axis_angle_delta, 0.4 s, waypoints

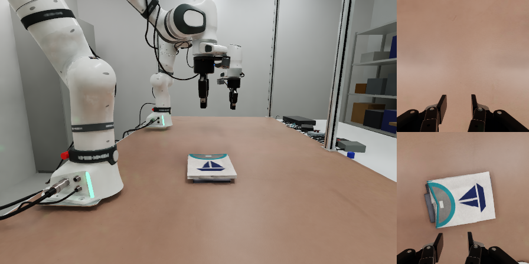R 319 -316 262, 0 0 -100, -9 -100 0, 40. L 486 178 202, 0 0 -100, -7 100 0, 39. Camera 331 -1159 340, -4 98 -21, 100 4 0

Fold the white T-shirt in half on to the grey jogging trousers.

done
